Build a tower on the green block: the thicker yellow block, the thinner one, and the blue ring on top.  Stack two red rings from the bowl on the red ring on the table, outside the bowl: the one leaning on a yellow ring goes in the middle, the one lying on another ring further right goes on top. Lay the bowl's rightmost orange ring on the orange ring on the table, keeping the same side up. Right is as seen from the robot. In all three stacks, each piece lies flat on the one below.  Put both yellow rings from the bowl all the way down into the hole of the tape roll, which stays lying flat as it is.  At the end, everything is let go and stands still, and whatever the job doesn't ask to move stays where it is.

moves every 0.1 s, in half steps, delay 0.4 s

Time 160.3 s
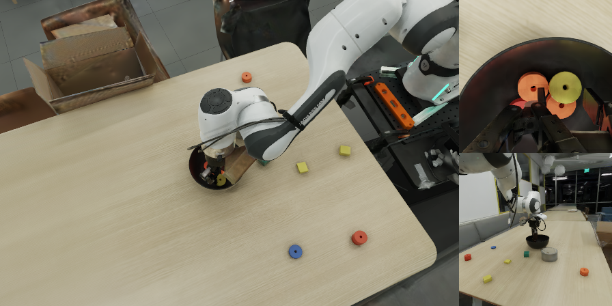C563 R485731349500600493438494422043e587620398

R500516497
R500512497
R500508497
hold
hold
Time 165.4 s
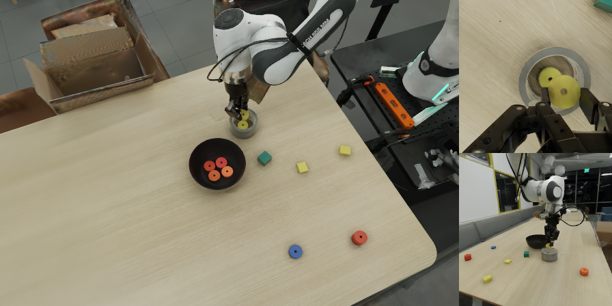C563 R503718397512599493454500411035e596591419

R504502507
R503500506
R504500507
R503498506
R504496504
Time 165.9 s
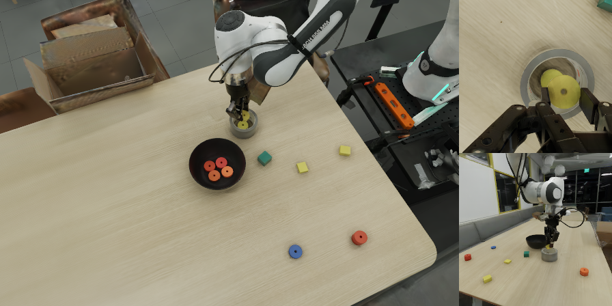C563 R503720397512599493454500411035e596591419

R503496503
R503494500
R503494500
R503494500
R503494500
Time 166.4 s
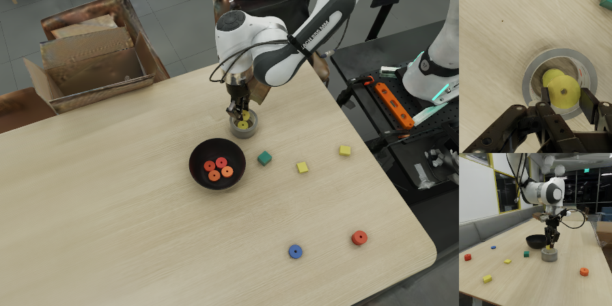C563 R503720398512599493454499411035e596591419

R503496500
hold
hold
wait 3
R503512497
R504520496
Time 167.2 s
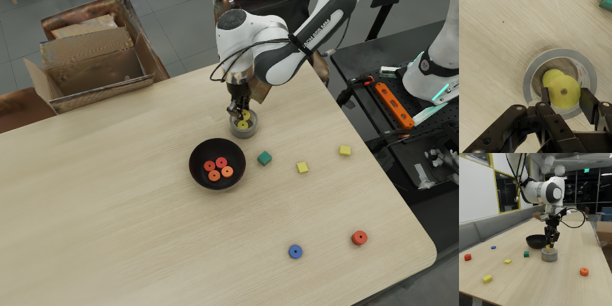C563 R504720398512599493454499411035e596590419

R504522496
R500526494
R497528494
R494530495
R491530495
R491532495
R490532493
R490530493
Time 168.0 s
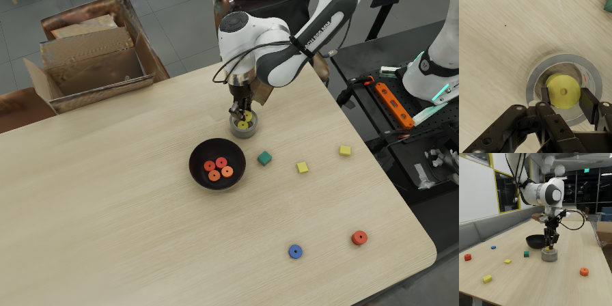C563 R505722398512599493454500411035e596590419

R490530493
R490524493
R488520492
R488516492
R488516492
